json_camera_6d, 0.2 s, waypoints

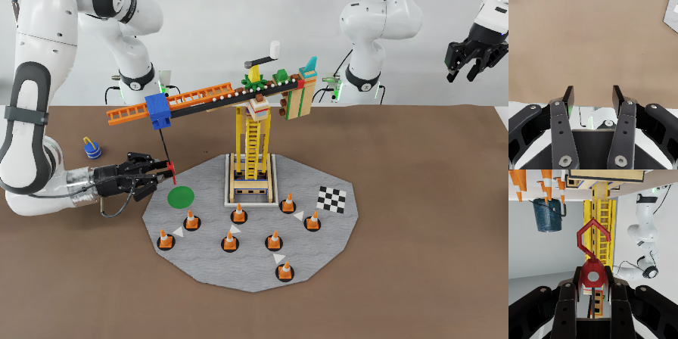R -214 -1 891, 96 -21 19, -28 -78 56, 30. L 512 -230 899, -4 59 81, -99 6 -9, 50. Camera 890, 3 -59 -81
{"right": {"position": [-0.214, -0.001, 0.891], "rotation": [-0.026, 0.585, 0.811, -0.281, -0.783, 0.556], "gripper": 0.030}, "left": {"position": [0.512, -0.230, 0.899], "rotation": [0.096, 0.806, -0.584, -0.995, 0.056, -0.085], "gripper": 0.050}}

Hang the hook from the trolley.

{"right": {"position": [-0.210, -0.007, 0.891], "rotation": [-0.034, 0.579, 0.815, -0.269, -0.790, 0.550], "gripper": 0.000}, "left": {"position": [0.512, -0.230, 0.899], "rotation": [0.102, 0.804, -0.586, -0.994, 0.065, -0.085], "gripper": 0.050}}
